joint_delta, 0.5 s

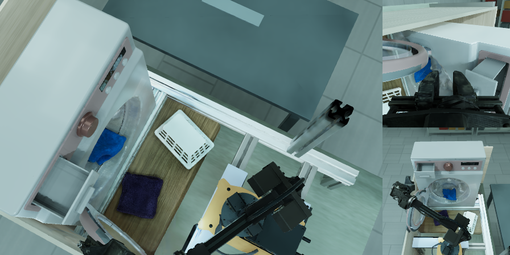R joints 62 -17 4 -44 81 155, 226 189 408, 74 -9 -67, 67 -4 75, 19. Camera 86 94 1147, 11 -22 -97, -89 -46 0

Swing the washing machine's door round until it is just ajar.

R504605449639540523501
